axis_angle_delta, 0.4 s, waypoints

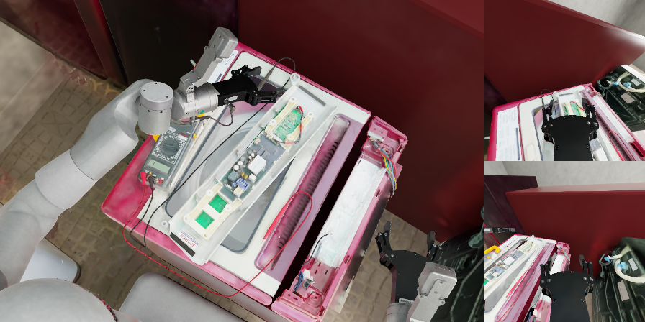R 463 -313 204, 92 28 -27, 29 -96 -2, 71. L 628 66 147, 77 -50 -41, -40 -87 29, 71. Camera 180 -137 1134, 26 16 -95, 49 -87 -1

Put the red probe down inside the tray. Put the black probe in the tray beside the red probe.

left position: 3.1 0.0 -5.5; rotation: 0.81 0.48 0.33 15.7
